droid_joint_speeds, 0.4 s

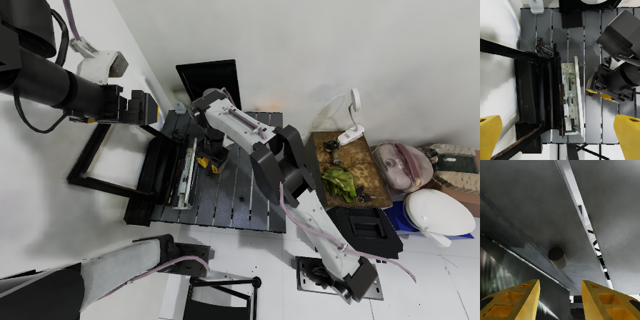R joints 45 149 138 -83 -24 69, 287 163 48, -35 24 -91, -42 -90 -8, 34. L joints 13 78 99 -84 6 12, 276 282 318, 46 1 -89, 1 -100 -1, 94. Camera 43 -2 580, 46 10 -88, 10 -99 -7

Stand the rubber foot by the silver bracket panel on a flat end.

[0.00, -0.01, -0.03, 0.03, 0.00, 0.02, 0.64, 0.00, 0.00, 0.00, 0.00, 0.00, 0.00, 0.00]
